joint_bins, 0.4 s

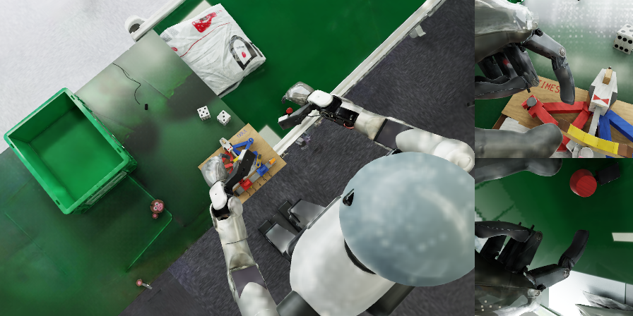R joints -22 -20 25 -67 62 20 7, 423 -288 -7, 0 2 -100, 100 3 0, 55, tips 96 90 104, 39 160 136, 15 103 70, -4 109 76, -20 105 68. L joints -20 0 -28 -83 -44 -23 21, 409 55 110, 0 -51 -86, -100 1 -1, 21, tips 93 -108 96, 40 -138 132, 15 -102 70, -3 -112 70, -17 -107 70. Camera 246 168 1236, 14 -12 -98, -68 -73 -1

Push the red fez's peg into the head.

124 134 131 147 134 116 130 109 127 131 128 128 120 128 128 128 128 128 128 128 128 128 128 128 128 128 128 128 128 128 75 128 128 128 128 128 128 128 128 128 128 128 128 128 128 128
